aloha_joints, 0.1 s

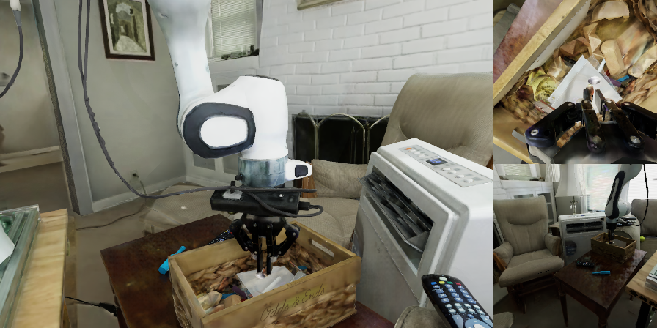R joints -15 36 0 -136 -2 171 -57, 454 -116 95, -2 2 -100, -70 71 3, 15. Camera 195 -559 425, 45 86 -24, 88 -48 -6
[-0.265, 0.628, 0.005, -2.365, -0.029, 2.991, -0.991, 0.17]

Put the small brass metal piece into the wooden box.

[-0.241, 0.713, -0.015, -2.314, -0.029, 3.045, -0.973, 0.01]
